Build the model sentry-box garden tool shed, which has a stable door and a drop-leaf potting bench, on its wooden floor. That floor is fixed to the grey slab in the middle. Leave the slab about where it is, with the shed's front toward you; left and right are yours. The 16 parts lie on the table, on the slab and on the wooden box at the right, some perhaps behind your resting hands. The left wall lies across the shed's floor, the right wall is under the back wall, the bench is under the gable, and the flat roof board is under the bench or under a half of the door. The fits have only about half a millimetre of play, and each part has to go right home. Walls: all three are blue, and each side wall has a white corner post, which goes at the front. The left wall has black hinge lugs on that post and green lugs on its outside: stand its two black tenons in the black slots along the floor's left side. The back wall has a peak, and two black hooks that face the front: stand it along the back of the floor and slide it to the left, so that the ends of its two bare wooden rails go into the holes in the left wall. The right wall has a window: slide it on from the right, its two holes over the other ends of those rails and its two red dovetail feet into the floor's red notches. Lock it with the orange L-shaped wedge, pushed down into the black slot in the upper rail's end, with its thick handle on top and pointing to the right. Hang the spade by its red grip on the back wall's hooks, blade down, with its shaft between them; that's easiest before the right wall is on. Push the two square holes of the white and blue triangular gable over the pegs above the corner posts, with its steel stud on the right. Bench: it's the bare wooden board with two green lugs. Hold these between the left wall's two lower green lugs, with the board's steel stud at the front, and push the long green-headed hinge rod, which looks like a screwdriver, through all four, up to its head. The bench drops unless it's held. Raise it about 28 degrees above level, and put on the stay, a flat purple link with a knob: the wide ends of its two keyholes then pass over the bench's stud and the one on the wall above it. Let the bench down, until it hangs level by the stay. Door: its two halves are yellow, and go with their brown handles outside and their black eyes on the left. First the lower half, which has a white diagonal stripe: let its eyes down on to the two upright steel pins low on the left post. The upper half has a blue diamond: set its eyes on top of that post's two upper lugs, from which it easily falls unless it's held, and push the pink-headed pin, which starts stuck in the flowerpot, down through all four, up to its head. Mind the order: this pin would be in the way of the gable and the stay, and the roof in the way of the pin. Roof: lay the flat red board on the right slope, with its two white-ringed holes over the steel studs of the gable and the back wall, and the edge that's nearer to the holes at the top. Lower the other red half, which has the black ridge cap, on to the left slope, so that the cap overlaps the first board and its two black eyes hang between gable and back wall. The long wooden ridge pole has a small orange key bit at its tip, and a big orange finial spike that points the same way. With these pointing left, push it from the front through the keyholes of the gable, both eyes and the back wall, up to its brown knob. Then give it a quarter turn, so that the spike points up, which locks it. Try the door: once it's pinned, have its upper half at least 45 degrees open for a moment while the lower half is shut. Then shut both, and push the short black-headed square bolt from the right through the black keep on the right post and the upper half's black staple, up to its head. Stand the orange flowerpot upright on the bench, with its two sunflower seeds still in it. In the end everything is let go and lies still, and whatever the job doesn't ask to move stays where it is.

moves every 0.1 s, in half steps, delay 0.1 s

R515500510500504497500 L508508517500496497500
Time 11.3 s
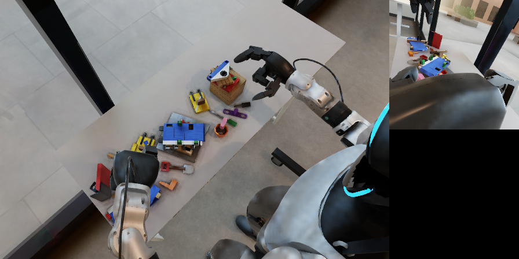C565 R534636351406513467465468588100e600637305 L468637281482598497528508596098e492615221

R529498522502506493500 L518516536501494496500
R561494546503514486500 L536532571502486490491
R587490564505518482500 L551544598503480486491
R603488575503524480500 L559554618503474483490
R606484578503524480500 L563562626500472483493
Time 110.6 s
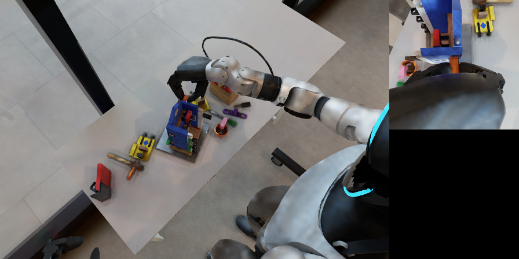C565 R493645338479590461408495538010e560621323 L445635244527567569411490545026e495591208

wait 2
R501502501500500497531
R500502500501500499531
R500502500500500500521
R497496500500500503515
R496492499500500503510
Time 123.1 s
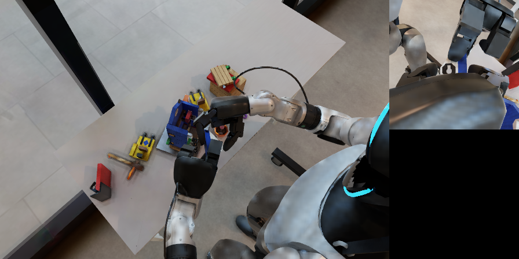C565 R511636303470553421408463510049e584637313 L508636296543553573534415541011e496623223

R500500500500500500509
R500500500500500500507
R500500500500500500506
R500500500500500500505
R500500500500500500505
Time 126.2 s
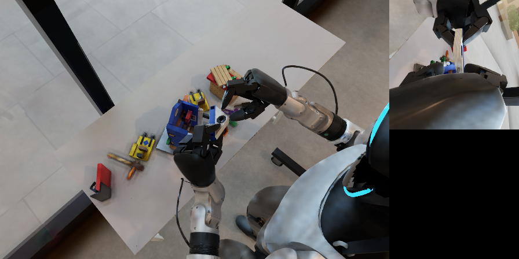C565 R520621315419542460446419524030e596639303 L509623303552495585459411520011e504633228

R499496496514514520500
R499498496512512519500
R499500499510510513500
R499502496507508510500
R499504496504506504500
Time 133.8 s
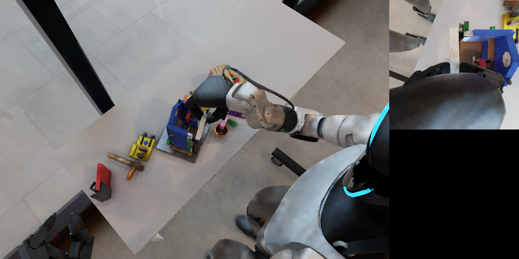C565 R505640320489597481406496534011e565634314 L446607254494495600453412492031e498613208

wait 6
R499498501
R497498506501504501494
R491498506
R489500505
R487500504
R491502503
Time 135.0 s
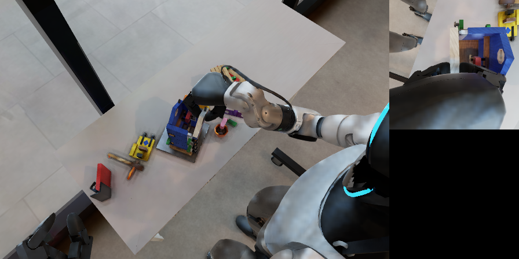C565 R504639321487598482407495536011e564633314 L446607254494495600453412492031e498613208

R492502500
R492500500
R490500501
R490500501
R486500503
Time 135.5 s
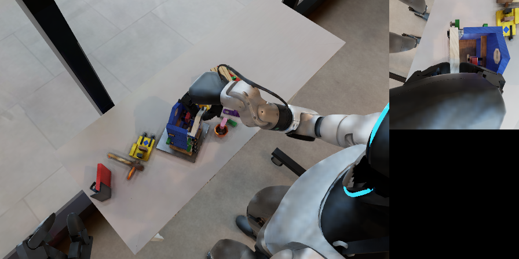C565 R502640322488598482407496537011e563633314 L446607254494495600453412492031e498613208

R484500504
R489500503
R496500499
R500500500
hold
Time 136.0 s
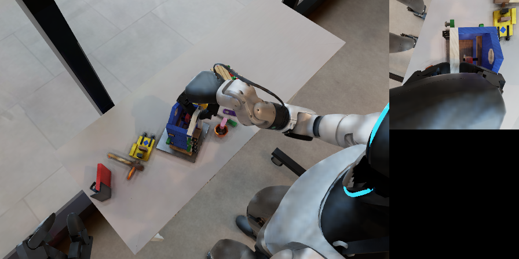C565 R500640322488598481407496537011e562632314 L446607254494495600453412492031e498613208

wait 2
R500500500500500500530
R500500500500500500530
R500500500500500500521
R501502499499500499514
R501502499499500499509
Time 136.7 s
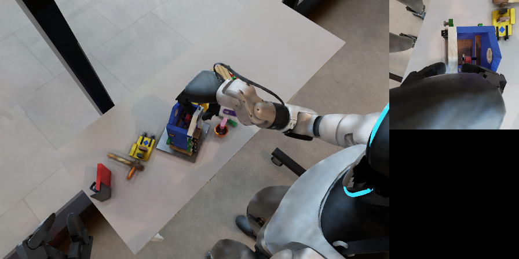C565 R500640323487597482407495536024e562632314 L446607254494495600453412492031e498613208

R501502499499500499507
R501502499499500499506
R501500499500500500505
R500500500500500500505
R499492496 L515498507497504511500
R497486494 L531494515493508521500
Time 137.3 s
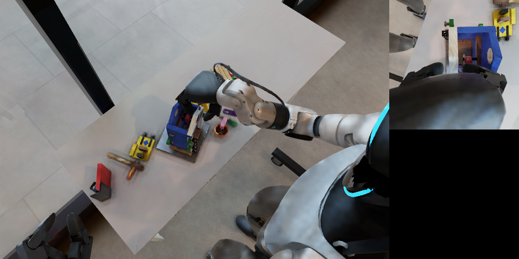C565 R500640322488597481407495536029e561632314 L446607254494495600454412492031e498612208

R496470490 L566490531485520542496
R495458489501502501500 L594486543481526560500
R504456504497510506500 L615484553475532575495
R514460523493518510500 L626484559472534580500
R533470560486532517526 L623482559473534579500
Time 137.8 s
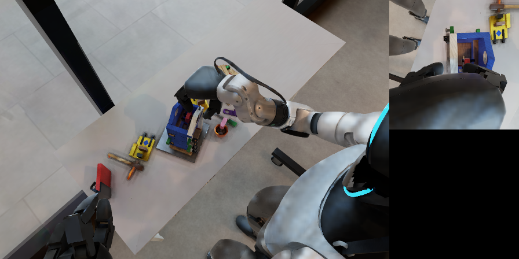C565 R501633322487597480408495539030e560630315 L462603262509509599491401510030e499610206

R544478586480544522526 L618484556476532576500
R556496607474554528540 L591486543483526561500
R562508616471558531536 L566490531489518544500
R563526617471560531539 L531494515495508521500
R562538618471558531529 L513496507498502510500
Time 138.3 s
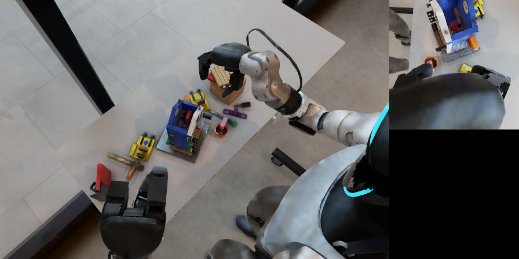C565 R512632343462589474429490570064e567631317 L483600272521531593538410522028e499605204

R558552608474554528521
R553560601476550526513
R541554574481536518509
R529542553487524513507
R514524526494512506506
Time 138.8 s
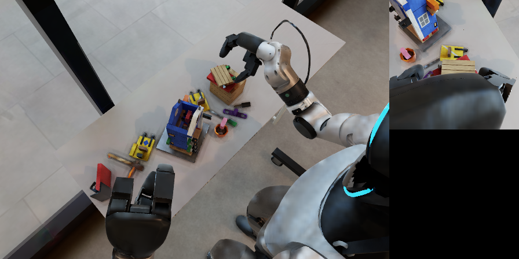C565 R523642365437575478462495592084e571633316 L484599273520533592541412522028e499604204

R506512509497504503505
R499504501
hold
hold
hold
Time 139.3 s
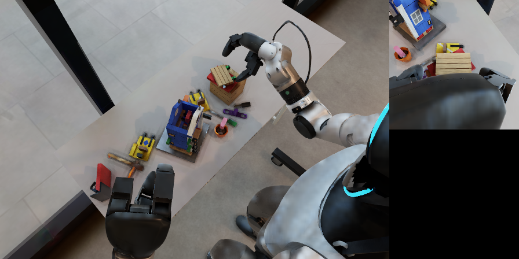C565 R525644367434572479466496594085e571634316 L484599273520533592541412522028e499604204

hold
R494506497
R492514497
R487524496
R483532494
R483532494
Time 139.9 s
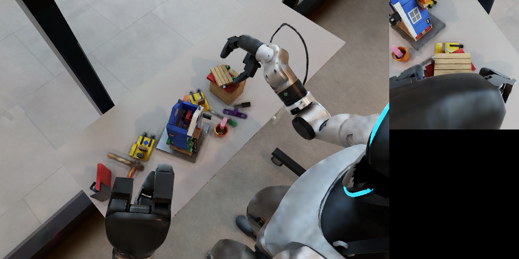C565 R523647367435573479466496594085e570634315 L484599273520532593541412522028e499604204

R487528496
R490520496
R493514496
R494508497501498499479
R497504497501498499479
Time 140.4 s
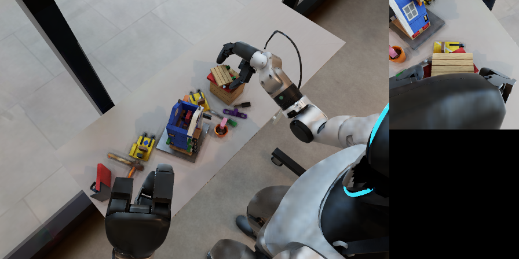C565 R521651366435573479465496594084e569635314 L484599273520532593541412522028e499604204

R499502499500498500486
R499500499500498500494
hold
hold
hold
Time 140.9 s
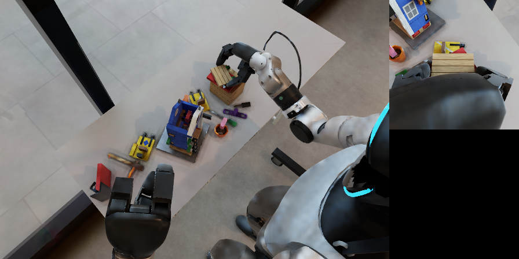C565 R521652366435573479465496593069e569635314 L484599273520532593541412522028e499604204

hold
R500500500500500500474
R500500500500500500474
R500500500500500500480
R500500500500500500480
R500500500500500500480
R500496500
R500490500
R500476500
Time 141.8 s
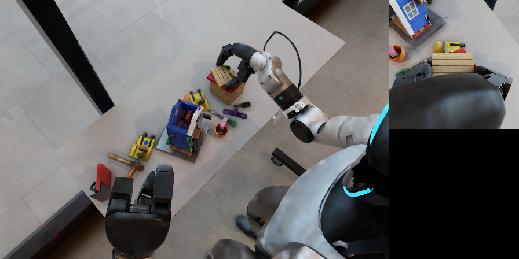C565 R521652366435573478464496593066e569635314 L484599273520532593541412522028e499604204

R499464501
R499470501
R499482501
R500492503
R500494503
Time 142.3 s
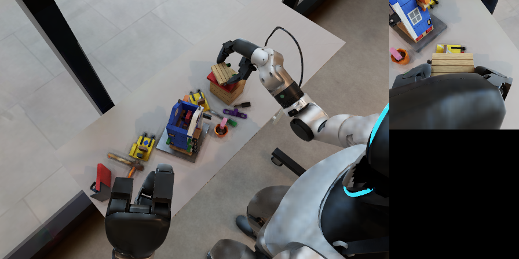C565 R521648365435573478464497593066e569634315 L484599273520532593541412522028e499604204

R499494504
R500494503
R499496501
hold
hold
